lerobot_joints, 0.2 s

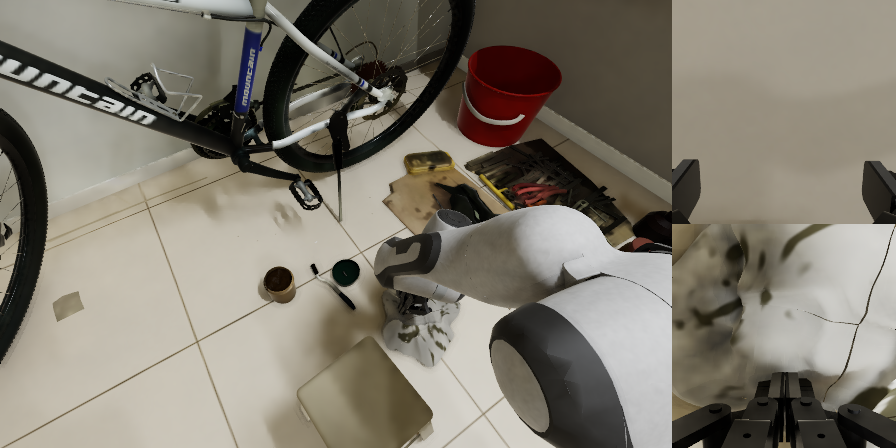R joints 3 16 -17 -142 31 146 4, 423 -394 38, -7 23 -97, -100 0 7, 1. L joints 0 -40 0 -154 0 113 46, 330 306 303, -1 0 -100, -100 0 1, 85. Camera 207 -72 903, 50 -28 -82, -48 -87 0
{"right_j1.pos": 3.4, "right_j2.pos": 16.1, "right_j3.pos": -17.4, "right_j4.pos": -142.0, "right_j5.pos": 31.3, "right_j6.pos": 146.1, "right_j7.pos": 3.9, "right_grip.pos": 1, "left_j1.pos": 0.2, "left_j2.pos": -40.2, "left_j3.pos": 0.0, "left_j4.pos": -154.1, "left_j5.pos": -0.1, "left_j6.pos": 113.4, "left_j7.pos": 45.6, "left_grip.pos": 100}

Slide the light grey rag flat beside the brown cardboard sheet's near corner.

{"right_j1.pos": 3.5, "right_j2.pos": 16.7, "right_j3.pos": -17.3, "right_j4.pos": -141.9, "right_j5.pos": 31.4, "right_j6.pos": 146.2, "right_j7.pos": 3.8, "right_grip.pos": 0, "left_j1.pos": 0.2, "left_j2.pos": -40.2, "left_j3.pos": 0.0, "left_j4.pos": -154.1, "left_j5.pos": -0.1, "left_j6.pos": 113.4, "left_j7.pos": 45.6, "left_grip.pos": 100}
